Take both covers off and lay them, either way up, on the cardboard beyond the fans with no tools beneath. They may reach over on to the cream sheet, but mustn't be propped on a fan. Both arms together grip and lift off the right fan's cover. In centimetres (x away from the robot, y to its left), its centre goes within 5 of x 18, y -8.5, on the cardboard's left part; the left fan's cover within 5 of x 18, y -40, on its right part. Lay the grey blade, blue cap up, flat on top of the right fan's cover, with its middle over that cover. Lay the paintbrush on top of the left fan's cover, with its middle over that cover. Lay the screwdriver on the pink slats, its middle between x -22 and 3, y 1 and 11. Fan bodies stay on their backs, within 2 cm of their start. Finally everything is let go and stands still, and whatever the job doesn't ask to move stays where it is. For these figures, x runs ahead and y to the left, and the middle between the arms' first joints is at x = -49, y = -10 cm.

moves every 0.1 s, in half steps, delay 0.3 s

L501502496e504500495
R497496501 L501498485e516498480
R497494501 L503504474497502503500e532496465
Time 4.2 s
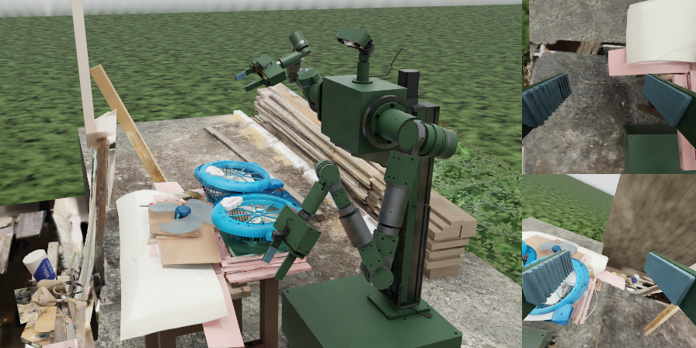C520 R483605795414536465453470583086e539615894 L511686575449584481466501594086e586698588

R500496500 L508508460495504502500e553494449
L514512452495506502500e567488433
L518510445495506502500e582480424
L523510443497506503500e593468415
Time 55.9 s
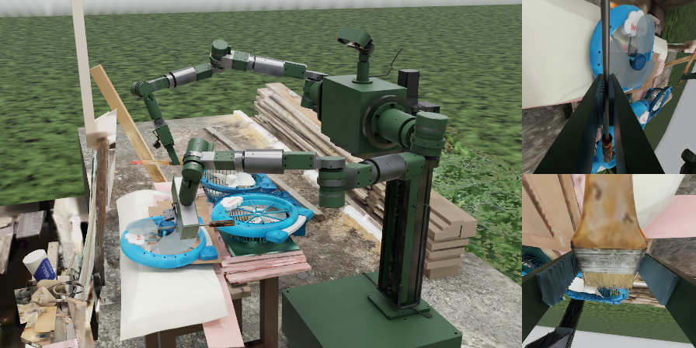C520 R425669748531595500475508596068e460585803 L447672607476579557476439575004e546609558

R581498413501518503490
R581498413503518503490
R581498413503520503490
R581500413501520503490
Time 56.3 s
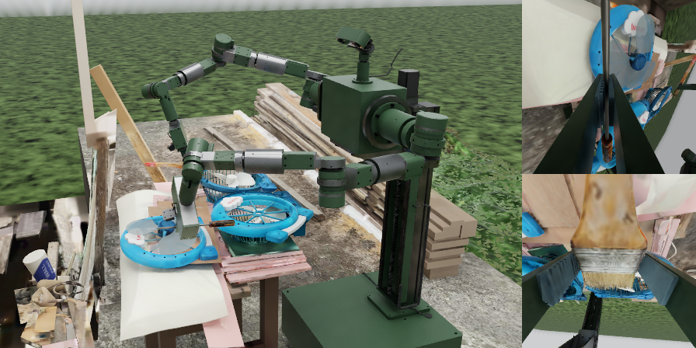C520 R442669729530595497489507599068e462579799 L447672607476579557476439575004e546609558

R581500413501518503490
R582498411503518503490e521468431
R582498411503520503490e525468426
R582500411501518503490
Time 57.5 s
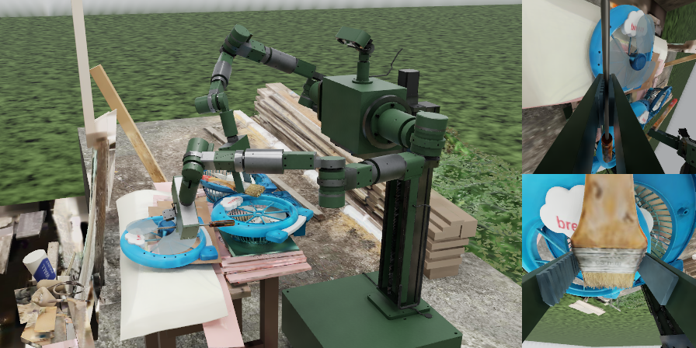C520 R492669675522597491532502595068e476567759 L447672607476579557476439575004e546609558

R565530433501514503490
R538542461500508500490
R513550488
R503532499
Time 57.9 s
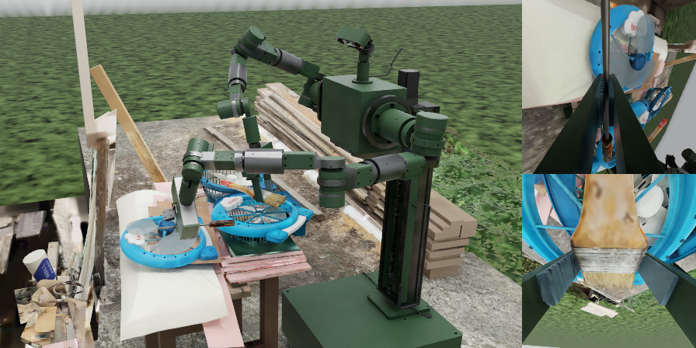C520 R509671656518598489545502589068e486567742 L447672607476579557476439575004e546609558

R500508500
hold
hold
hold
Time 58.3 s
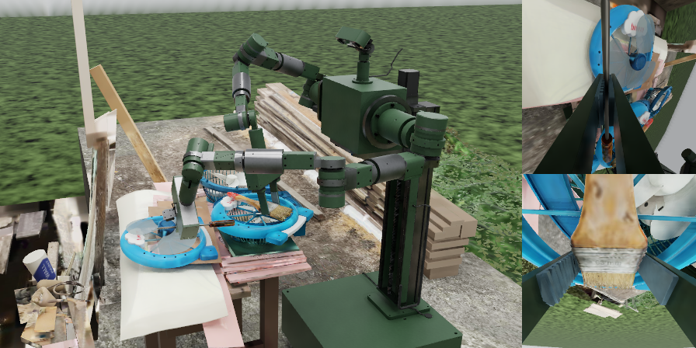C520 R511678655519598489546501589068e488571737 L447672607476579557476439575004e546609558

hold
R498504499
R498506499
R500506500
R500506500
R500506500e489518502
R500508500e486522503
R498508499
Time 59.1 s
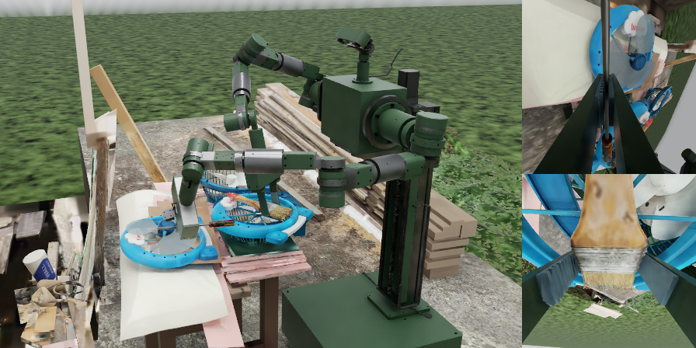C520 R511678654519598489546502589068e487572737 L447672607476579557476439575004e546609558

R500500500
R500500500
R500500500
R499498502
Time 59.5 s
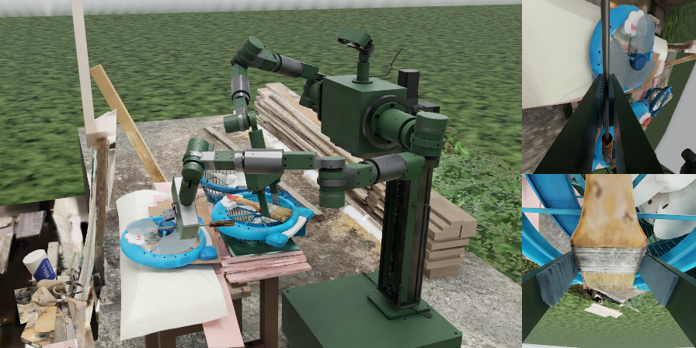C520 R511678654519597488546502589068e486574737 L447672607476579557476439575004e546609558

R499496502
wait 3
R501490509498494499490
R504478518496486499490
R508482531492476497490
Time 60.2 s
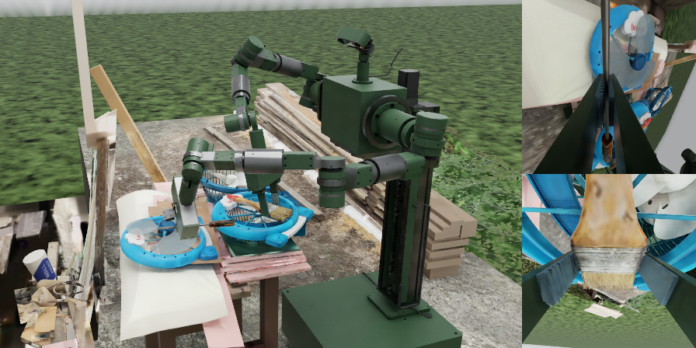C520 R511678654519598488546502589068e486573738 L447672607476579557476439575004e546609558

R511492538491470497490
R510504538492474497490
R507510528492478497490e467524531
R503508514497488497490e479520518
